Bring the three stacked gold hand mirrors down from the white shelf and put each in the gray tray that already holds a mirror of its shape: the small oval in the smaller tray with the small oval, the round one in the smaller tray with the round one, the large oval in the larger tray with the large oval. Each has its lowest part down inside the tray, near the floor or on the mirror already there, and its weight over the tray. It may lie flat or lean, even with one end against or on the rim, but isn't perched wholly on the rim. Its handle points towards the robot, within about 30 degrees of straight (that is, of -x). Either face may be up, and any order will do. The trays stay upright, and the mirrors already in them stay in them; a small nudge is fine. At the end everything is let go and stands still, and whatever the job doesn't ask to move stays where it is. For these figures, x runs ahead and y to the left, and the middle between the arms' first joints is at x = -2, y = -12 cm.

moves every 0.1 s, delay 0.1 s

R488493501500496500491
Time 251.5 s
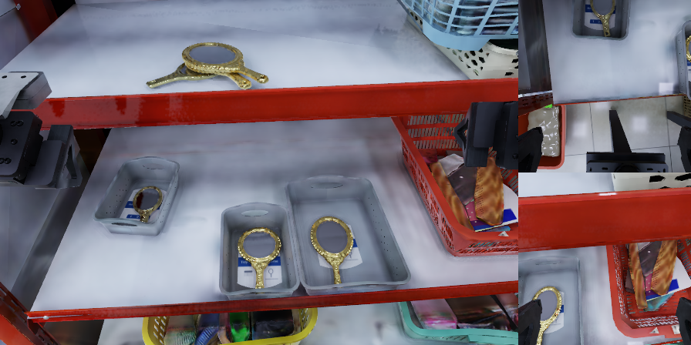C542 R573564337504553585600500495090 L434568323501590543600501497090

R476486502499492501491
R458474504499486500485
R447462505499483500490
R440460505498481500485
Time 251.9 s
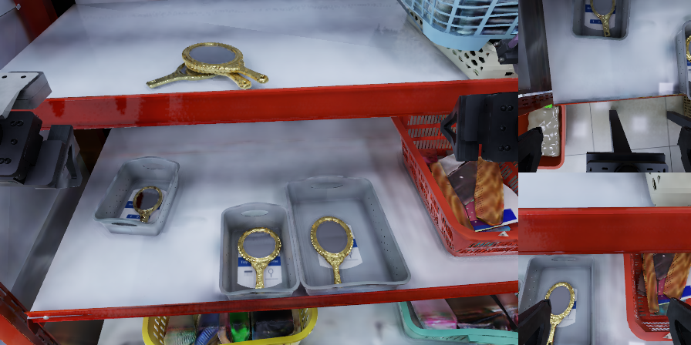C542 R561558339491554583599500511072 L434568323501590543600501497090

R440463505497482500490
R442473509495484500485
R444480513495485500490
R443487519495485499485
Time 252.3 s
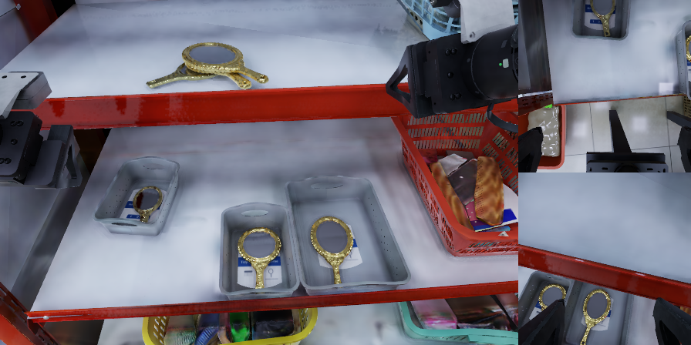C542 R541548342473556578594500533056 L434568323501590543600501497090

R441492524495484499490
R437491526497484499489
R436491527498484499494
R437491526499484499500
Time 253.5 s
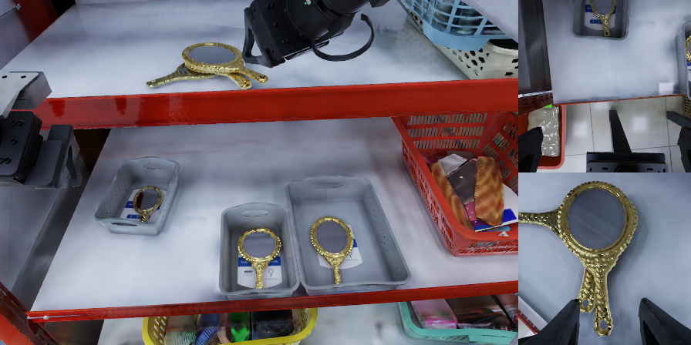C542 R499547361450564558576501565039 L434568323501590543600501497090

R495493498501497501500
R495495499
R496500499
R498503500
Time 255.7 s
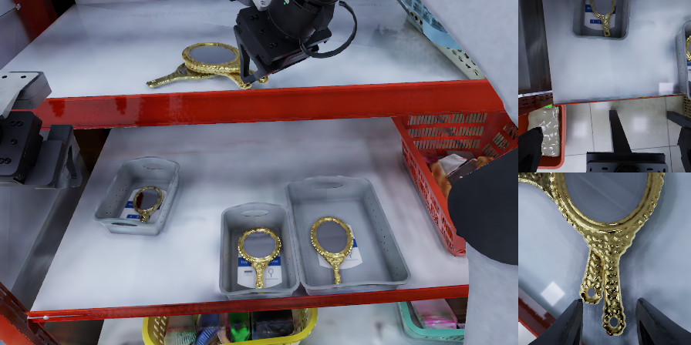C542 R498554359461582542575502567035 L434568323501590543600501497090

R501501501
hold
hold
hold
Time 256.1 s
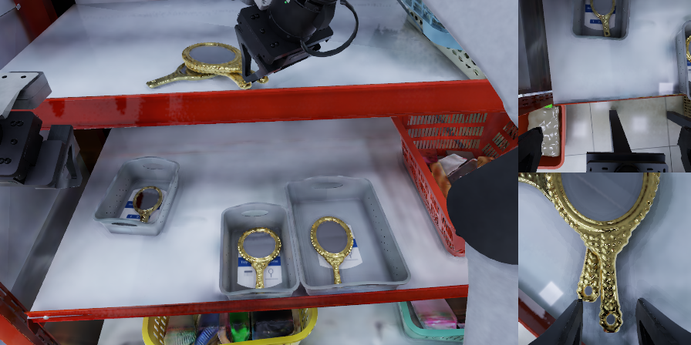C542 R498554359462582542575501566035 L434568323501590543600501497090

R500502501
R500503501
R500503501
R500503501
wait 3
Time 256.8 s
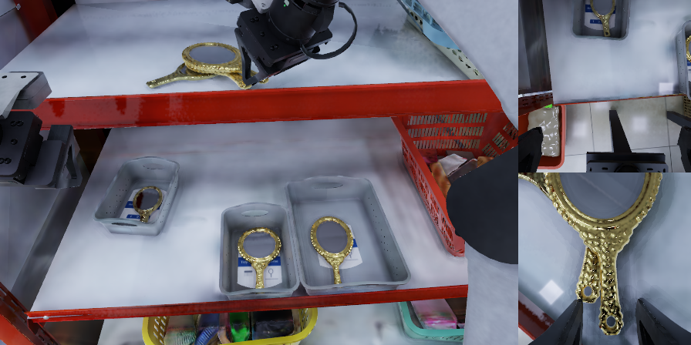C542 R498555359462583542575501566035 L434568323501590543600501497090

hold
R501497500
R501497499
R501497499
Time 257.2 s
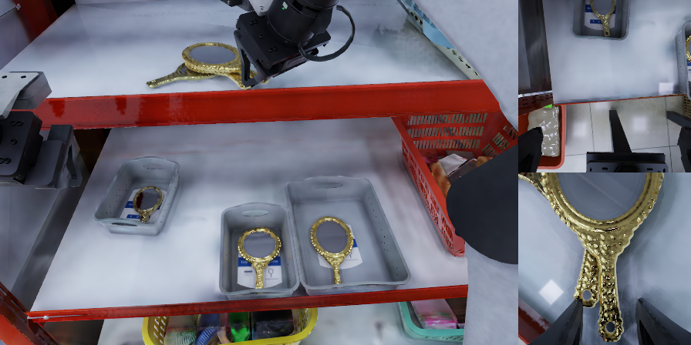C542 R498556360462583541575501566035 L434568323501590543600501497090

R501496498
R501495498
R501496498
R501496498
R501497498
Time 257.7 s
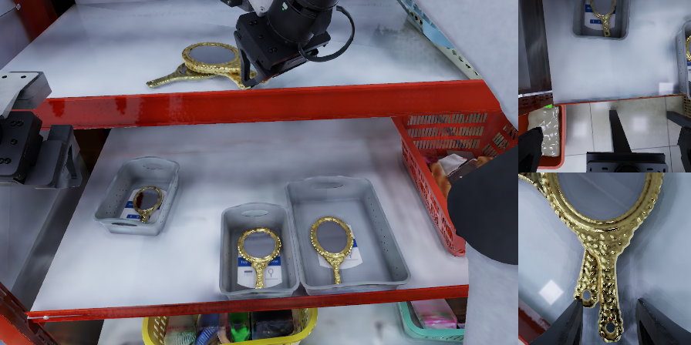C542 R498555360462582542575501566035 L434568323501590543600501497090

hold
hold
hold
hold
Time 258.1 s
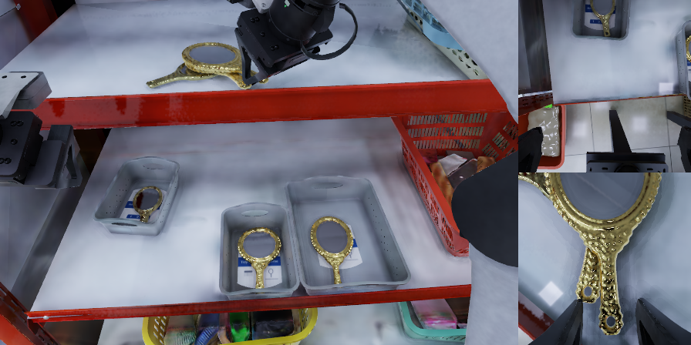C542 R498554359462582542575501566035 L434568323501590543600501497090

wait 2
R500501501500500500465
R500501501500500500465
R500500500500500500485
R500500500500500500486
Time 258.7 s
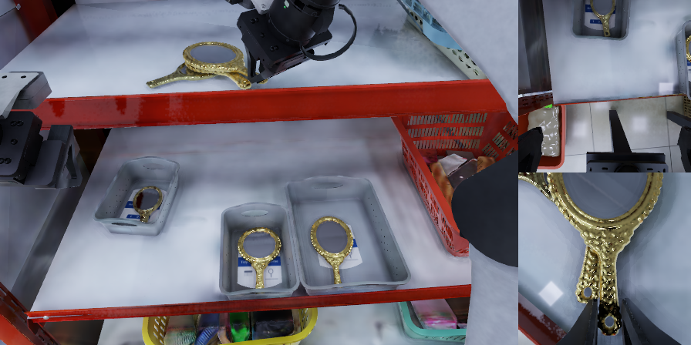C542 R498555359462582542575501566015 L434568323501590543600501497090

R500500500500500500486
R503489500503499503490
R506479501507497507490
R507474492509495509490
R509470485511494510490
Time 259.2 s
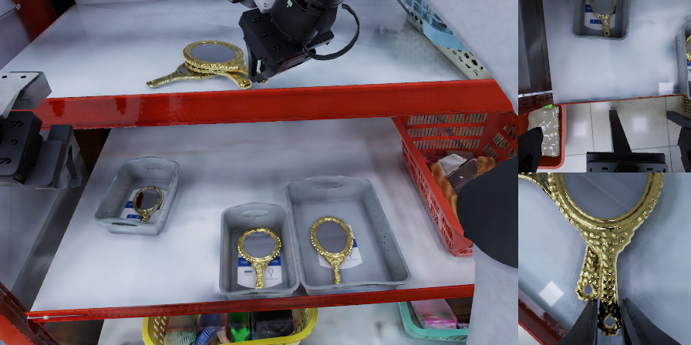C542 R500553359459580543574502567015 L434568323501590543600501497090

R508475467512491511490
R507480455512489511490
R509492441510487510490
R508495436511487510490
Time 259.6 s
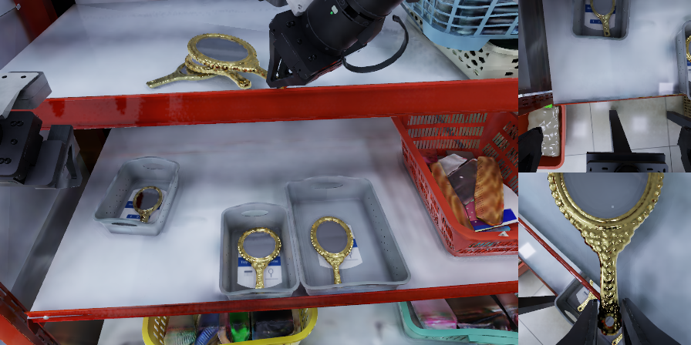C542 R506550343450574545568502573015 L434568323501590543600501497090

R507506437509487509490
R506512440507488508490
R504518455505491506490
R503522468502494503490
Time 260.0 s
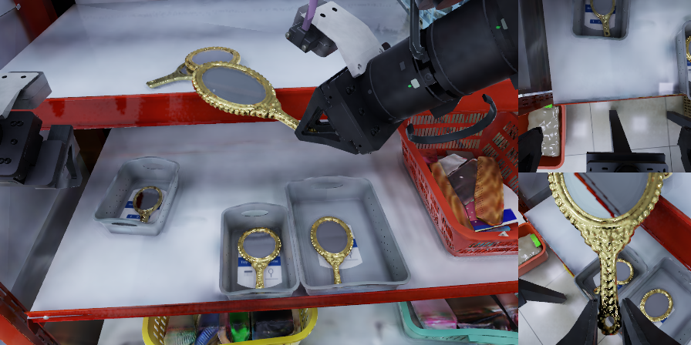C542 R511555323442568544561501579015 L434568323501590543600501497090

R503530482500499499490
R504538490498502497490
R509547501496508494490
R513550510495514493490
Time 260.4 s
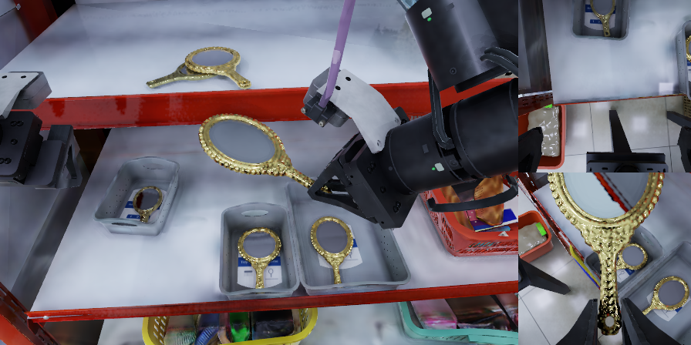C542 R515569313443572540559501580015 L434568323501590543600501497090

R515555525495521493490
R517559536494526493490
R519561546495531494490
R519560552495534495490
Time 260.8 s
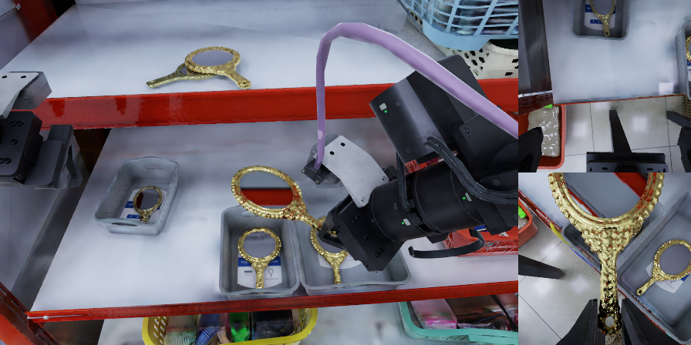C542 R521590318460581542574502568015 L434568323501590543600501497090

R519558554496534496490
R519555553497534498490
R516541545500529499490
R512530538503524501490
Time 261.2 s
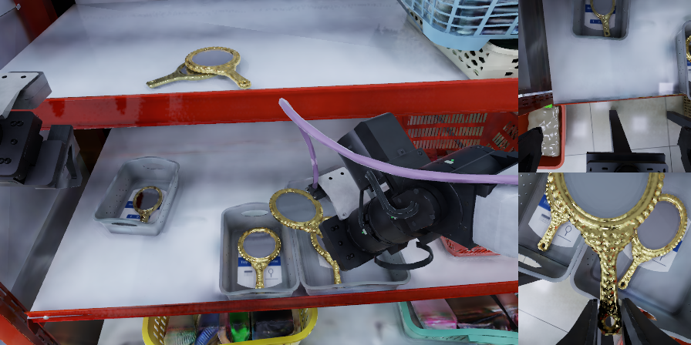C542 R527612330480589542591501542015 L434568323501590543600501497090

R506514527504516501490
R503504518505511502490
R501499512504507501490
R501499509502505500490
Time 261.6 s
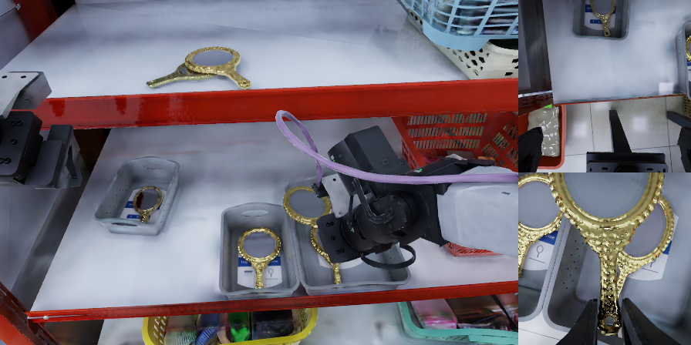C542 R528616336484587546595501532015 L434568323501590543600501497090

R502500506501504500490
R502501505501504500490
R501501504
R501501503
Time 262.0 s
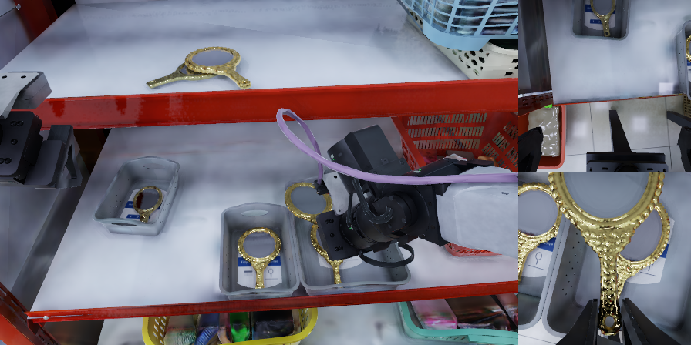C542 R528616337484587547595501530015 L434568323501590543600501497090

R501501501
hold
hold
hold
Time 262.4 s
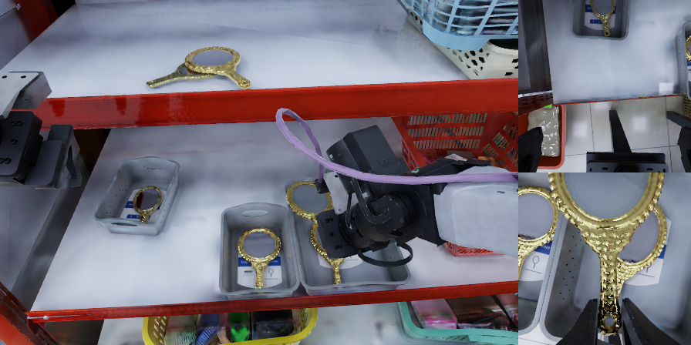C542 R529616337485587548596501528015 L434568323501590543600501497090

hold
R502507502499502499490
R505514505498505499490
R509525509497509499490
R512532510497512499490
R512532510498513500490
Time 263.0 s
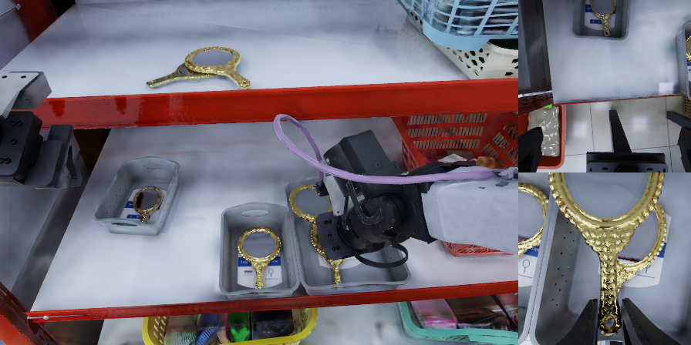C542 R530621339489588546597500523015 L434568323501590543600501497090

R511529511499513500490
R509522509501511501490
R508519507501509501490
R506515502501507501490
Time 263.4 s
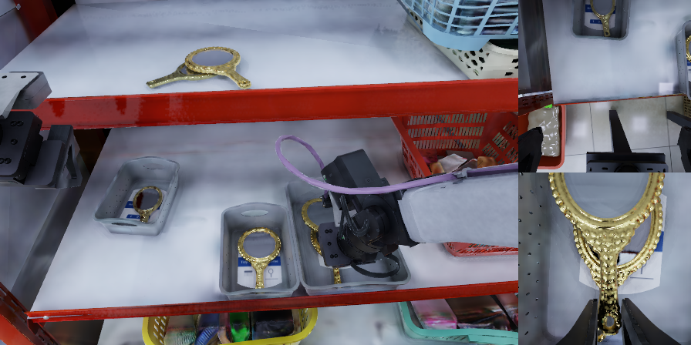C542 R533631340495590544599500512015 L434568323501590543600501497090

R505512500501505501490
R504508499501504500490
R503504499
R503502500
